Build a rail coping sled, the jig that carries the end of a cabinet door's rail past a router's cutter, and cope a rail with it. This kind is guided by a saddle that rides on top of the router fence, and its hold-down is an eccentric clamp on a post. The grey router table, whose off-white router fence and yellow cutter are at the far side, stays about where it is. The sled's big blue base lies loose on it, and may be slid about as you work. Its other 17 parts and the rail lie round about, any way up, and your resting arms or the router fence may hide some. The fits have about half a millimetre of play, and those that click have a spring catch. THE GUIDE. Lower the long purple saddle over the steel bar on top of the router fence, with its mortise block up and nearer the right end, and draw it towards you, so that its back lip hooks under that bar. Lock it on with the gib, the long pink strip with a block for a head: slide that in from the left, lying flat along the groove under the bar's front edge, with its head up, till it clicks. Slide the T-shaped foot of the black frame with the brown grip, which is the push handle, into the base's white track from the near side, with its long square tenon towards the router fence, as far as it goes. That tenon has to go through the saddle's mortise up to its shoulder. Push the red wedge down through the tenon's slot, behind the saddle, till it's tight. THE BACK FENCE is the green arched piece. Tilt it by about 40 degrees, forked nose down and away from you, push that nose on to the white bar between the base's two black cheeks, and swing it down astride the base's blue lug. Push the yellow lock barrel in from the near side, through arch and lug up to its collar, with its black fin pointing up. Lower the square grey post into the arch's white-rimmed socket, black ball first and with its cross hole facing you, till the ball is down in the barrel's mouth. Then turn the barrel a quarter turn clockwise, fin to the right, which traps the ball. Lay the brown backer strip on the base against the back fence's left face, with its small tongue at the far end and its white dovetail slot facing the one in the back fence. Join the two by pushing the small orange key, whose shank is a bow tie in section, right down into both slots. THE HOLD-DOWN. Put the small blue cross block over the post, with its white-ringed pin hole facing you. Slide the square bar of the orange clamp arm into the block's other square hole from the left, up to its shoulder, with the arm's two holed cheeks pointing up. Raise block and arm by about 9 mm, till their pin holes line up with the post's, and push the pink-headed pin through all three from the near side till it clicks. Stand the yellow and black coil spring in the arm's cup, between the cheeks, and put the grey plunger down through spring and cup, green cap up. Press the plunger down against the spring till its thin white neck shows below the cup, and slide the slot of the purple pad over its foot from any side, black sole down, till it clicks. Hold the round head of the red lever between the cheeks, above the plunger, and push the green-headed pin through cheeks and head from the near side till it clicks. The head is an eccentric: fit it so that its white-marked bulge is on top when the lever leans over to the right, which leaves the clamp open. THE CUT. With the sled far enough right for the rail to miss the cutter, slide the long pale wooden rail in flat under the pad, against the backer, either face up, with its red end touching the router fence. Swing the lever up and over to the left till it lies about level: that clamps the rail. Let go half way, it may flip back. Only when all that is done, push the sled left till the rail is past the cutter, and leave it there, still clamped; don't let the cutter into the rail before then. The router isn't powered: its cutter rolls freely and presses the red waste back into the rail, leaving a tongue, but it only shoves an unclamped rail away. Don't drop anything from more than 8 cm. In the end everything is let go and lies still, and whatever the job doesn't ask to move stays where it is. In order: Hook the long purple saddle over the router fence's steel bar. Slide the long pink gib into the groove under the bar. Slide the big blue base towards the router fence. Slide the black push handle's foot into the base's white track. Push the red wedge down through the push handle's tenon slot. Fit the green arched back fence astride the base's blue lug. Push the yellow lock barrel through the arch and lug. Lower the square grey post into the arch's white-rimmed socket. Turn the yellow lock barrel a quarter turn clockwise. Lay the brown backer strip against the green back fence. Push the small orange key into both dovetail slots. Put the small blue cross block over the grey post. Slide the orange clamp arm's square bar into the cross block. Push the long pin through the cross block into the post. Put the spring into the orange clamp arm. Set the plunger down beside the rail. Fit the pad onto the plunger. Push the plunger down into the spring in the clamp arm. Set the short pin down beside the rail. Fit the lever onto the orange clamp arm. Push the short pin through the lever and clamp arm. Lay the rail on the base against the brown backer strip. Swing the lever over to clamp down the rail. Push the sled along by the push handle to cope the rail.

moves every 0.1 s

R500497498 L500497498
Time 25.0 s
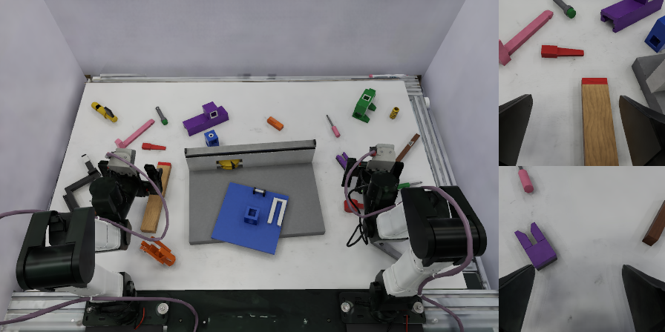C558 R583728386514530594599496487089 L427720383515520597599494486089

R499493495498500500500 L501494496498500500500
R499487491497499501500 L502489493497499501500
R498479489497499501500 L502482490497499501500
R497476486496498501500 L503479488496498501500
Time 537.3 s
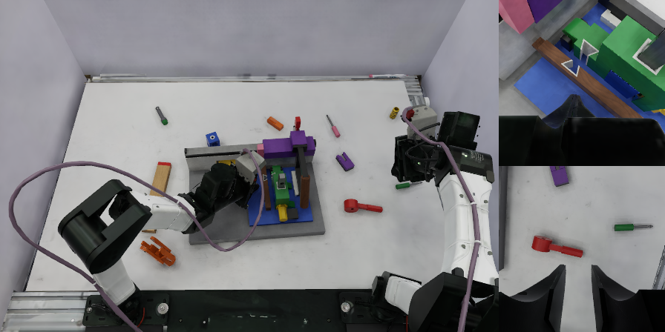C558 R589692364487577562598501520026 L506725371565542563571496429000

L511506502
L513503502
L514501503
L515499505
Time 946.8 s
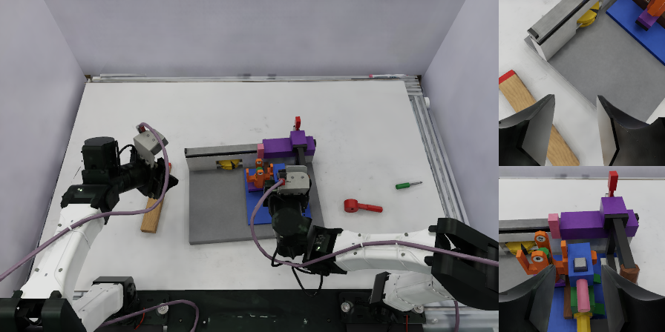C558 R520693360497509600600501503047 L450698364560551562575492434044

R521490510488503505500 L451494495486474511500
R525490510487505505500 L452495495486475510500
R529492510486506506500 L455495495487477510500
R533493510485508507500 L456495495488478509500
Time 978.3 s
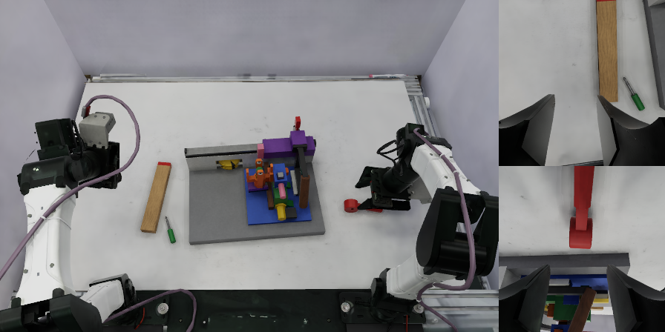C558 R574723360483598505495504400058 L418691360510577563599501483044

R496505499499504505500
R495508498499504505500
R495507497498504505500
R495506497498504505500
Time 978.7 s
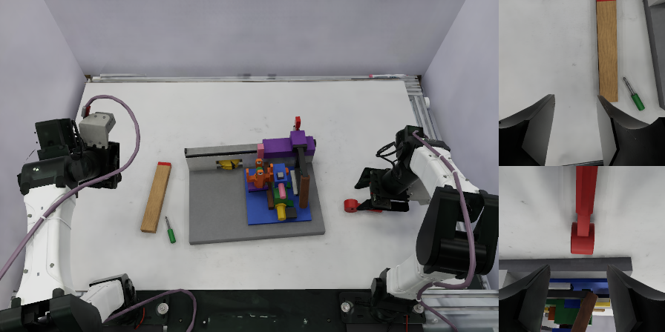C558 R574725360483598506494505400058 L418691360510577563599501483044

R495505498498504505500
R495504497498504505500
R494502497498504505500
R495501496498503504500
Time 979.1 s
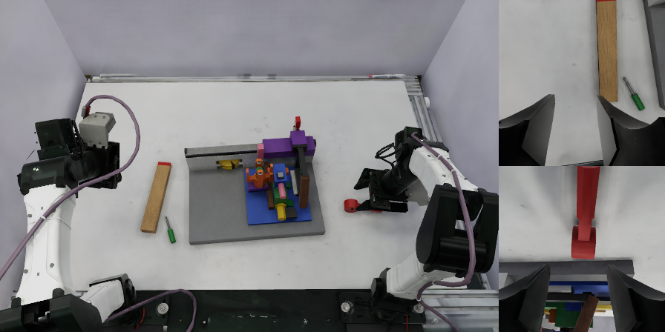C558 R574726360483598506494505400058 L418691360510577563599501483044

R495500496498503504500
R495500496498503504500
R495500495498503505500
R494500495498503505500
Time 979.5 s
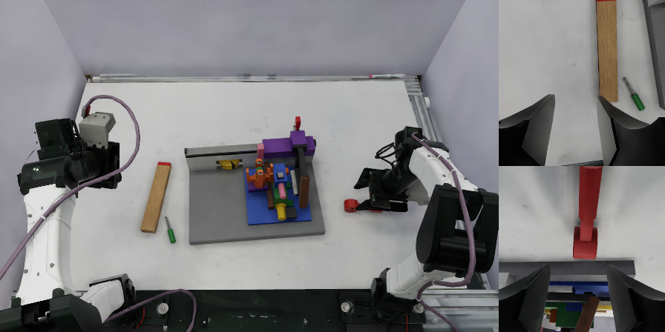C558 R574726361483598507494506400058 L418691360510577563599501483044

R494499495497503505500
R495499495498503504500
R495499495498503504500
R495499495498503504500
R495499495498503504500
R495498495498503504500
R495498496498503504500
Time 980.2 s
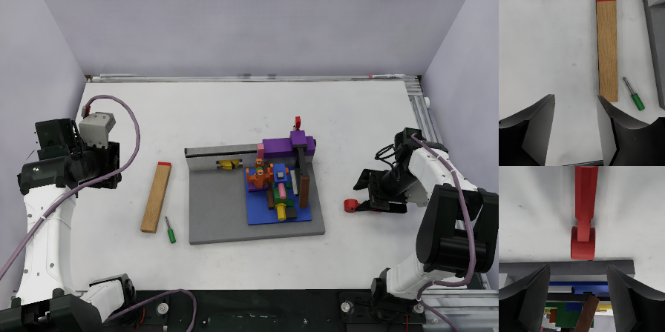C558 R574727360482598506493505400058 L418691360510577563599501483044

R496498497498502503500
R497498498499502503500
R498498498
R498498498
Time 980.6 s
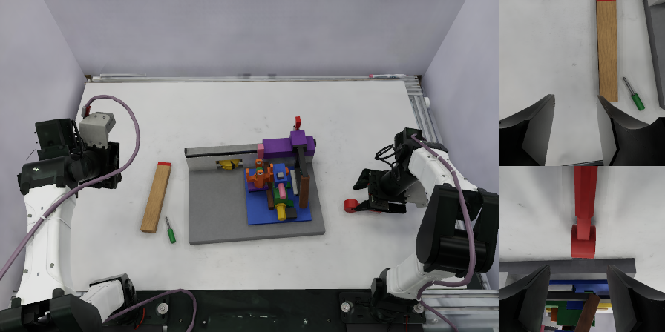C558 R574727360481598506492505400058 L418691360510577563599501483044

R498498498
R499498497
R499498497
R499498497
R499498498
R499498498
R499498498
R499499498
R499499498
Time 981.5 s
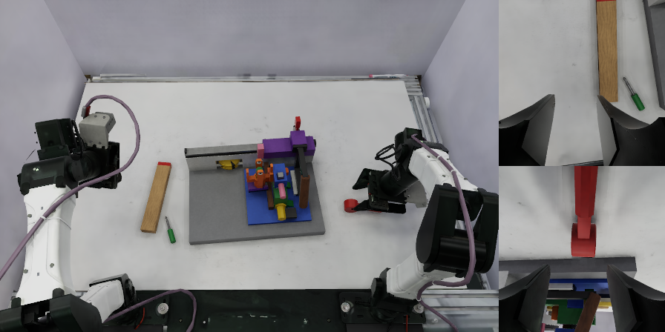C558 R573726360480598506492505400058 L418691360510577563599501483044

R499499498
R500499498
R500499498
R500499498
R500499498
R499499498
R500500498
R499500498
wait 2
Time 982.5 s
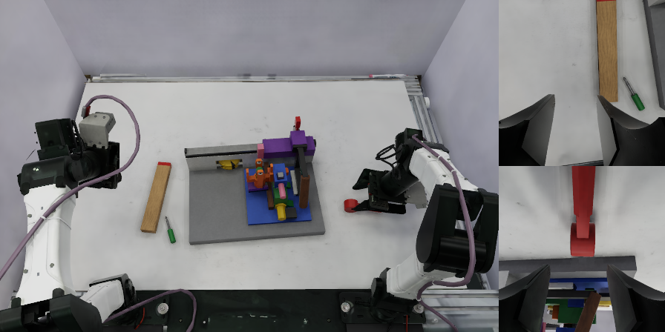C558 R573726360479598506491504401058 L418691360510577563599501483044

R499508498498499500489
R498516497497499500489
R498516497497499500491
R498519499
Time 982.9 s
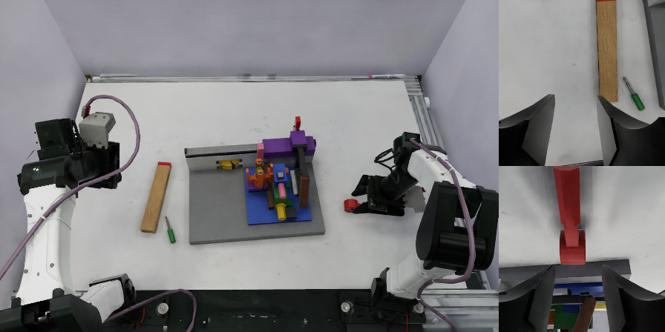C558 R573730358479598502491500400047 L418691360510577563599501483044

R498517503499499500500
R498517505
R499513505
R499511505
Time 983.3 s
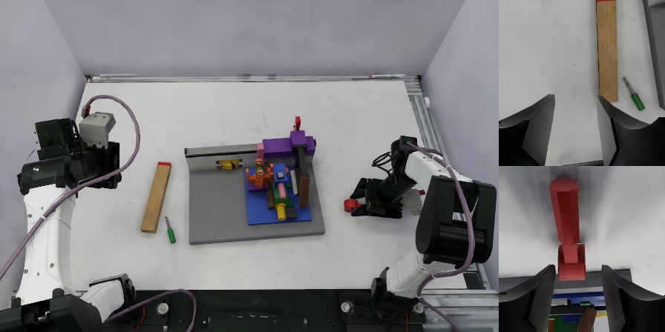C558 R573733358478598501491499400047 L418691360510577563599501483044

R499510506
R498512505
R498512504
R498511504
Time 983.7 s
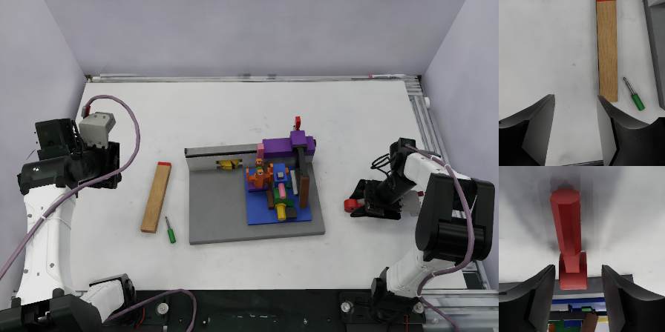C558 R573736358478598501490499400047 L418691360510577563599501483044

R498510505
R498508504
R498507504
R498505503
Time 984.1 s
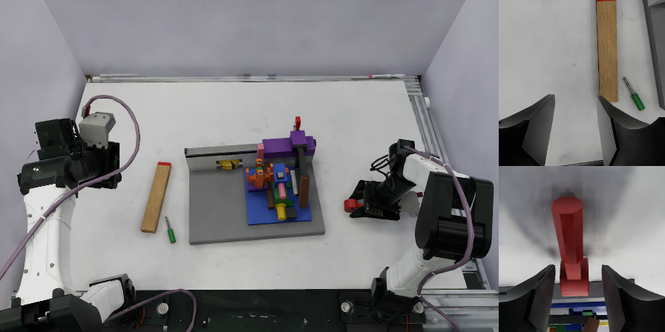C558 R573737358478598502490500401047 L418691360510577563599501483044

R498504503
R497504502
R497504502
R497503502
R497503502
R497503502
R498503503
R498503503
R498503503
R498503503
R498503503
R498503503
R497503503
R498503502
R498502502
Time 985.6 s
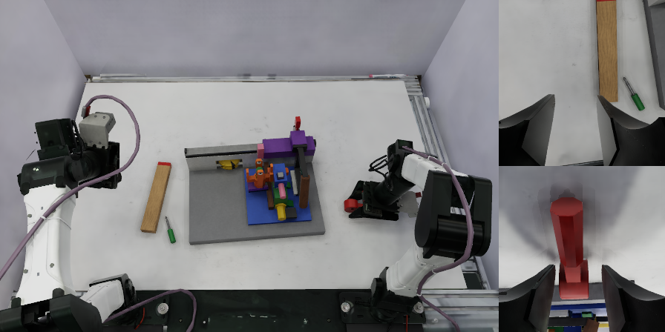C558 R572738359478598501491499400047 L418691360510577563599501483044

R500501502
hold
R499501501500499500460
R499501501500499500460
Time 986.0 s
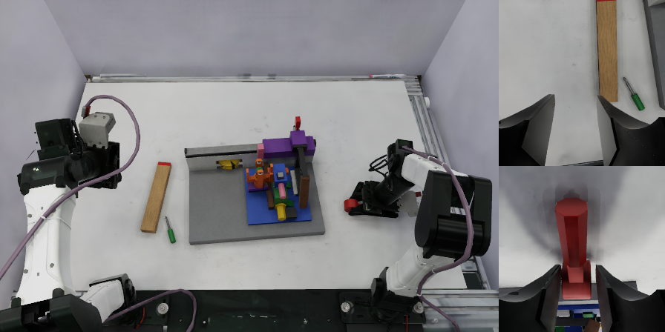C558 R572738359479598502491500400030 L418691360510577563599501483044

R500501501500499500465
R500500501500499500475
R500500501500499500475
R500500501500499500475
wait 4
R500492501
R500485501
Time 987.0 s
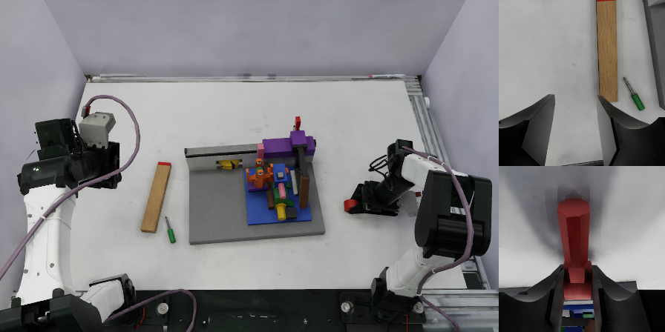C558 R572738359478598502491499400025 L418691360510577563599501483044

R500478501
R500473503
R500473503
R500474503503499499490
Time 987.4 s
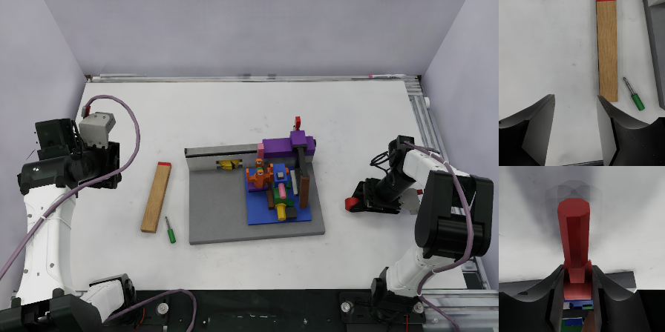C558 R572735359478598499491497400025 L418691360510577563599501483044

R499478502503496499490
R498483503503493499490
R497486505504488499490
R497489505503484499490
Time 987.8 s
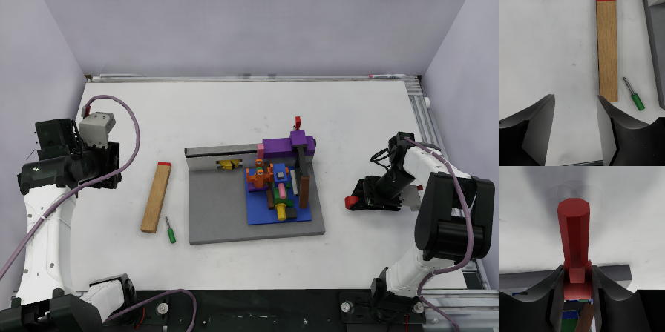C558 R571732359478598499496498400025 L418691360510577563599501483044

R497492505503482499490
R497495504502480500490
R498496502501481500490
R498495502501481500490
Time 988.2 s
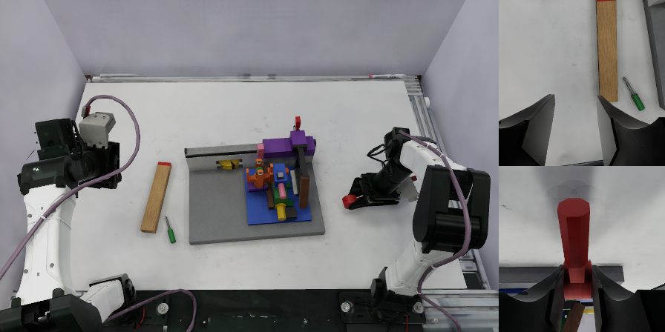C558 R570732360478597495513498401025 L418691360510577563599501483044

R498494503502482500490
R498494502502483500490
R498494502502485500490
R499494502502487499490
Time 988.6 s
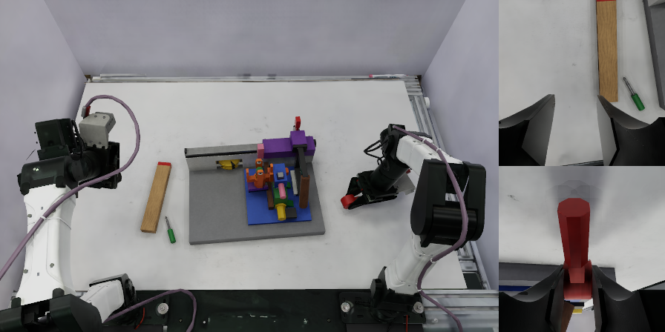C558 R569732360477597492527499404025 L418691360510577563599501483044

R500498502502490499490
R501502502502493499490
R502504502501495499490
R502506503502497499490
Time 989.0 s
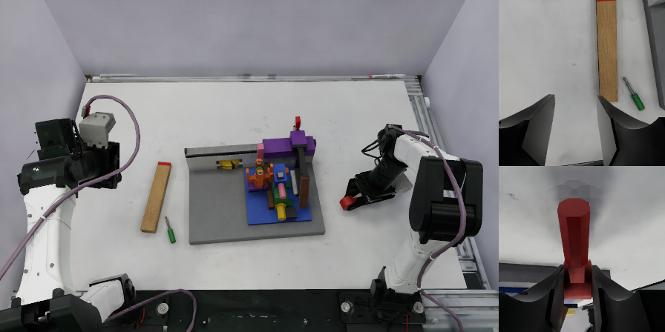C558 R569734360477597490533498406025 L418691360510577563599501483044

R502507504502498499490
R502507504503498498490
R502506502502498499490
R502506500
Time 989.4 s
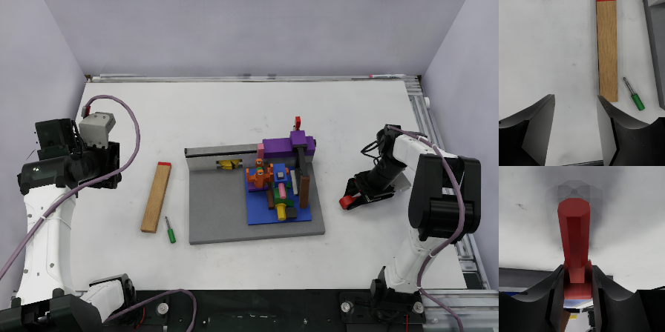C558 R569735361477597492533500406025 L418691360510577563599501483044

R501507498
R501506498
R501504497
R501502498
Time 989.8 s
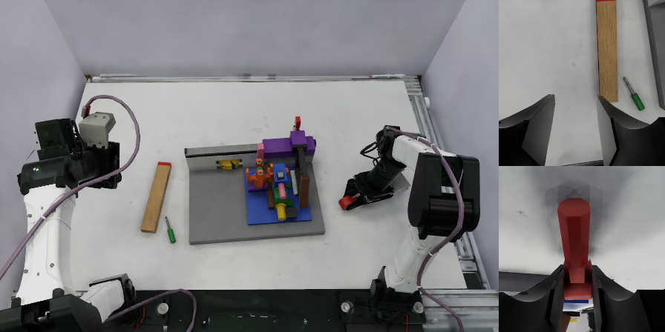C558 R569737361477597492534500406025 L418691360510577563599501483044

R501501497
R501501497
R501501497
R501501497
R501501497
R501501497
R501501497
R501500498
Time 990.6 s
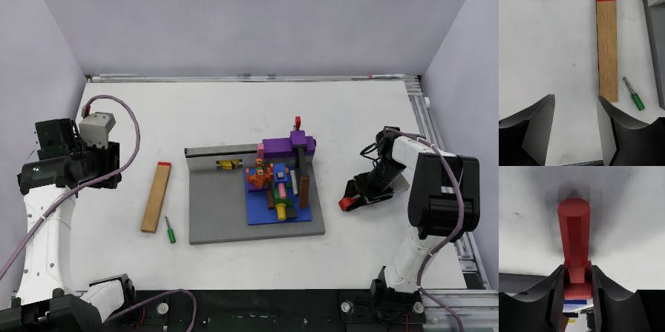C558 R569737361477597491534500406025 L418691360510577563599501483044

hold
hold
hold
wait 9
R500502500
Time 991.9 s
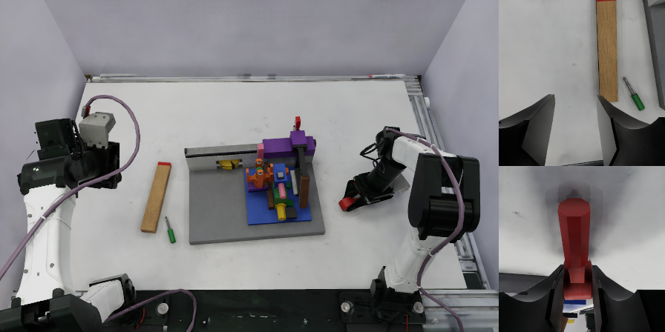C558 R569737361478597492535500406025 L418691360510577563599501483044

R500505500
R500506500
R500508501
R500510501
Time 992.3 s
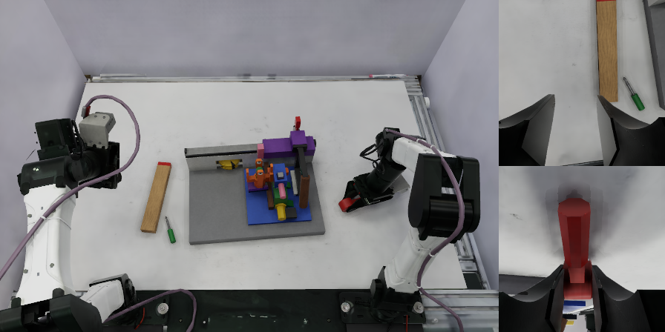C558 R569738360478597492535500406025 L418691360510577563599501483044

R500510501
R500500500
R500500500500500500490
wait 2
R500501501501500500522
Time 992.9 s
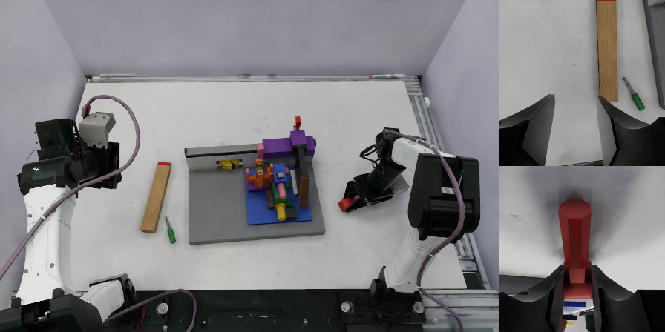C558 R569738361478597492535501406025 L418691360510577563599501483044

R500500501501500500522
R500500501500500500521
hold
hold
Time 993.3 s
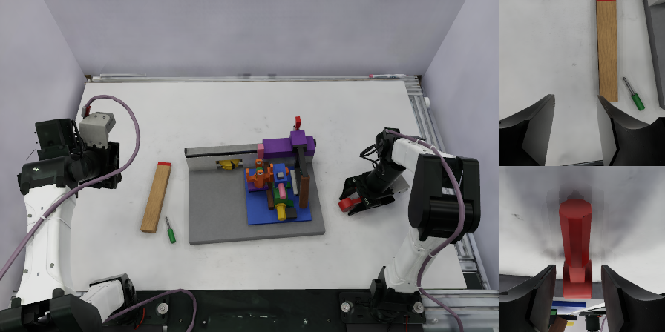C558 R569738361478597493535501406046 L418691360510577563599501483044

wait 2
L507494497503500500500
L515487494506500500500
R501492501 L526481490510499500515
R502484502 L534477487513499499515
R503481502 L529482488511497499511
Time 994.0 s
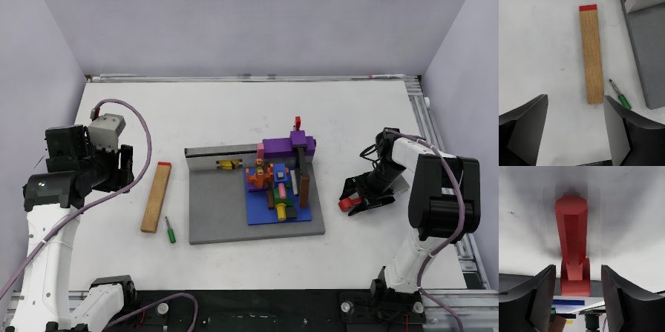C558 R569737360478597492535500406046 L427685357513570570598503479058

R504472504 L528483492511496498500
R505466503 L528485495510495498500
R505467502 L524489497509495498500
R506472501505495500500 L525486497510495497500
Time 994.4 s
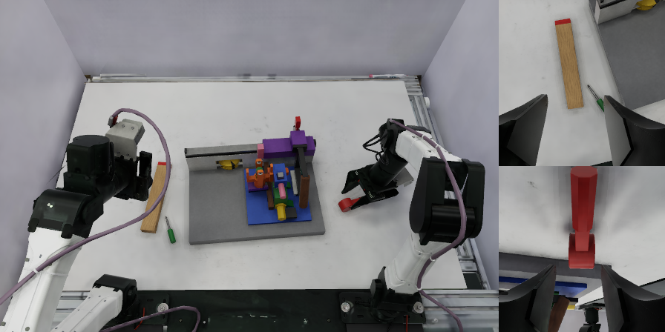C558 R569729362478597493536502407046 L439680353517563576597504474058

R508478499508491500500 L525484497512493496500
R508485499507492500500 L518487500510493497500
R510484501510489500500 L522486500510494496500
R512483501512486500500 L522485501511493496500
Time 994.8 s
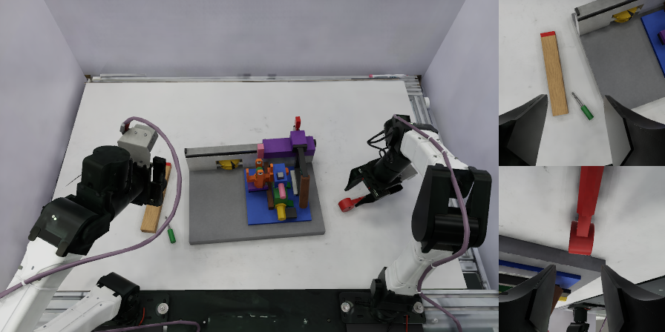C558 R570725362478598498545509411046 L448677350520556580596504473058

R510486501510488500500 L517488503509493496500
R511484502512487499500 L523486501510495495500
R510484502513485499500 L522486503511493494500
R509487502512487499500 L523487503510494495500
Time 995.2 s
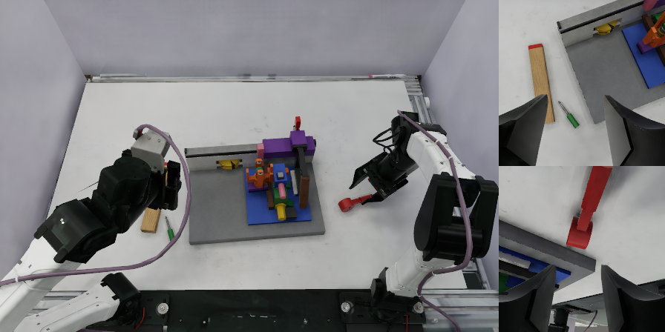C558 R573721361479598506556517419046 L458673347526549583595503469058

R510486503512487499500 L529486501511496494500
R509487502512487499500 L529486504511494494500
R508488503512486499500 L535486503511495493500
R508487503513486499500 L540487502511497493500
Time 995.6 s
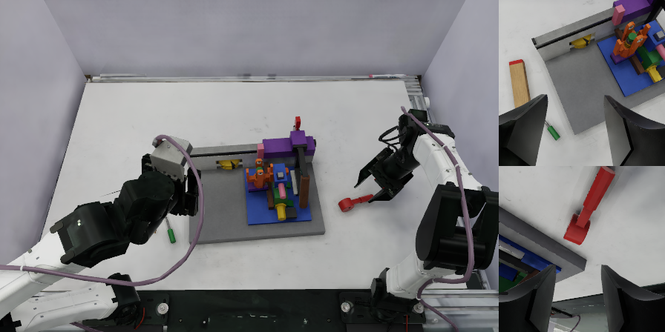C558 R575717361480597512566523429046 L469670345531541586594501465058

R508486504514485499500 L539486503510497492500
R508486505514485498500 L540485503511498491500
R506491505511489499500 L527488504508497492500
R505491506511489499500 L529489504508498491500
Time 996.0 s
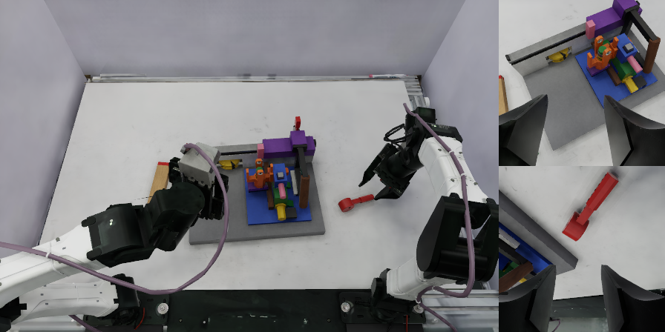C558 R577713361481596519575527440046 L482668343536534587592500461058

R506491506512489498500 L532490503507500491500
R508489506514488498500 L541492502507502491500
R506490506512490498500 L533496501506501494500
R506491506511490498500 L534497502505502494500
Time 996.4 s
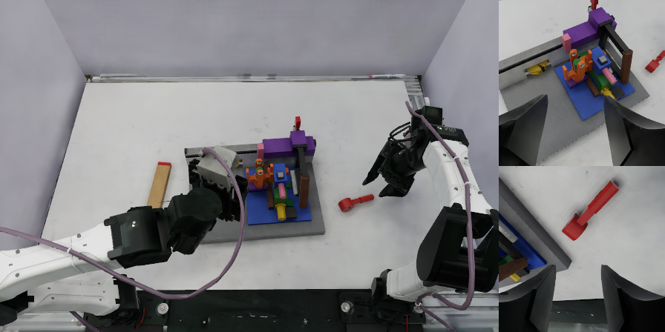C558 R579710361481595526582530451046 L493667343542528586590496457058

R506492506511489497500 L535496503506503494500
R507490507512487497500 L543497503506505494500
R506491507511490498500 L534499502505504496500
R506490507512490497500 L536501501503506496500
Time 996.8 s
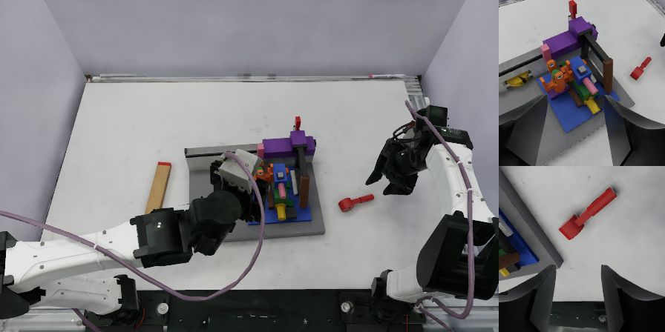C558 R580707361482593531587530461046 L503668343547524585588495453058

R506490508513489496500 L538501501502507495500
R507488508514487495500 L546504501502509495500
R506491507512490497500 L537503500502508496500
R507492507511490496500 L539501501501509496500
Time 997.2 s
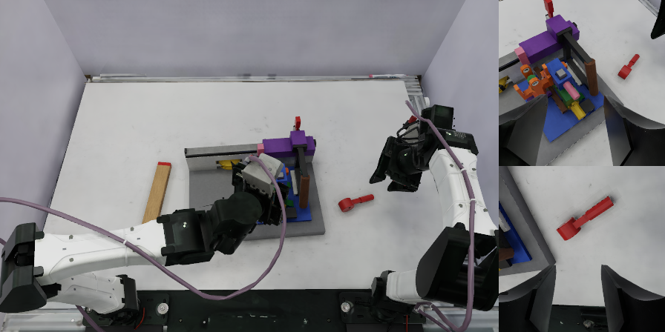C558 R581704361483591537592528472046 L513673344552525582585495448058

R507492508511490496500 L540497502501510495500
R507491508513488495500 L547500503500512496500
R506492508511491496500 L538499502501510496500
R506491508511491496500 L537502504500510497500
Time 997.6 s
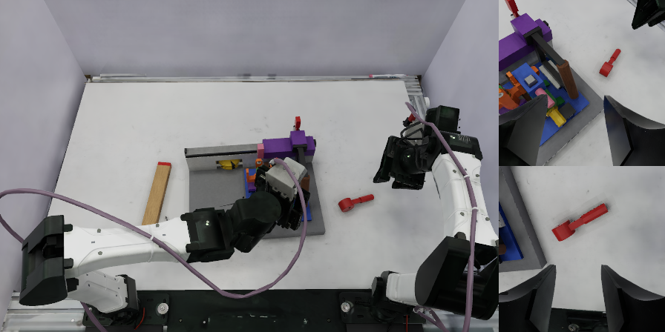C558 R583702361484589542596525484046 L525678342561527575578494438058

R506491508511490496500 L536502508500509497500
R507491509512489495500 L543505511499510498500
R506492509511492496500 L533504510500508498500
R505492509511492496500 L532508509499510500500
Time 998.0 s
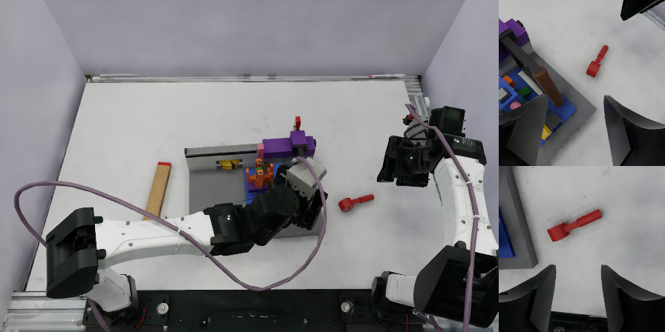C558 R585699361485587547598521493046 L535684344566531568573494432058

R505493509510492496500 L532508510499511501500
R506492509511491495500 L539511513498512501500
R505494509509493496500 L531508511499509501500
R505493509510493496500 L529514510498510503500
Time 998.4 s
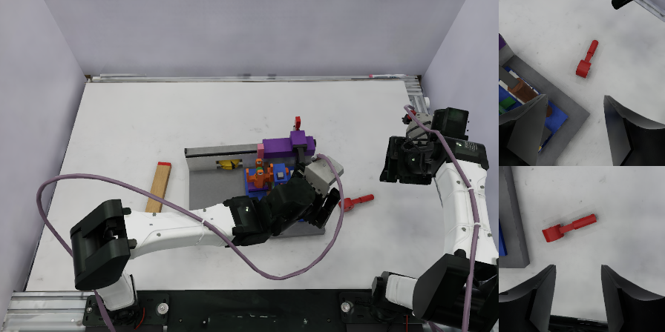C558 R586697361486585551599516501046 L544691346571537560566495425058

R505493509509493496500 L529515510498511504500
R505493509510492496500 L533517514498512505500
R505491509511492495500 L531528516497512508500
R505491510511492495500 L528536514497513511500
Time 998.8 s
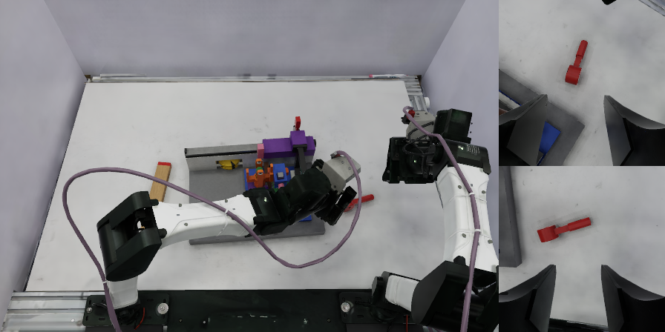C558 R587696361486583554599511508046 L553698349575542551559495419058

R505492510510493496500 L522530511497512510500
R505493510509493496500 L521529511498512511500
R505493510509494496500 L520529512498513511500
R505494510509494496500 L520529515498513511500
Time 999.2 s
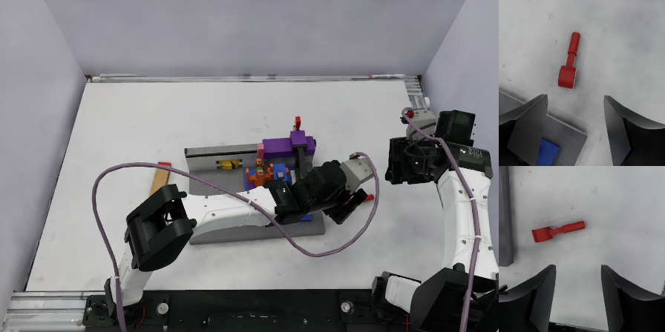C558 R588694361487581557599505514046 L561707352575551541549498413058

R504494510509495497500 L516534515497512513500
R504495509507496498500 L507526510498509510500
R503496510507497499500 L504523508498508510500
R503496510507497499500 L503519507498508509500
